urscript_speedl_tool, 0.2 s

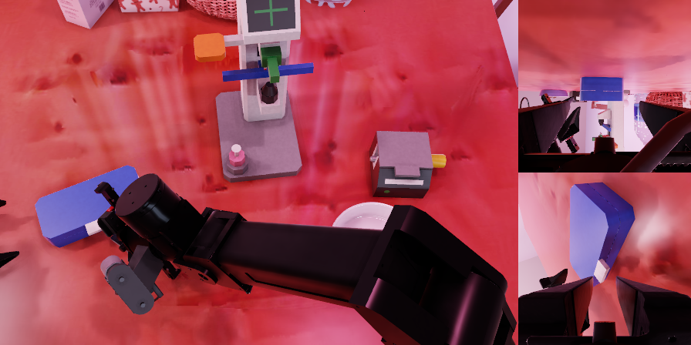R -212 661 273, -72 61 32, 45 77 -45, 27. L -370 667 274, 82 41 40, -44 2 90, 87. Camera 711, 0 88 48, 100 0 0

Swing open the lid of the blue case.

speedl(in_tool([-0.001, 0.003, 0.000, 0.00, 0.00, 0.00]), a=5) # right
rq_move(179) # right
speedl(in_tool([0.021, 0.003, 0.022, 0.00, 0.07, 0.10]), a=5) # left
rq_move(1) # left
